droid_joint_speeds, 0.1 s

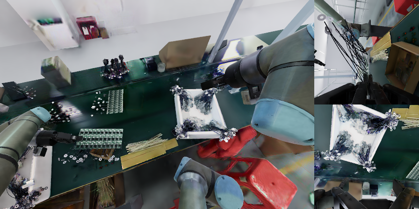R joints 44 -128 110 -96 -70 -42, 372 -314 431, 50 -4 -86, 0 100 -4, 88. L joints 110 -56 88 -50 -142 76, 443 333 162, -28 -94 -20, 5 19 -98, 3. Camera 151 -2 779, 49 -18 -85, -33 -94 0

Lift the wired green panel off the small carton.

[0.00, 0.00, 0.00, 0.00, 0.00, 0.00, 0.00, -0.14, 0.19, -0.56, 0.93, 0.03, 0.44, 1.00]
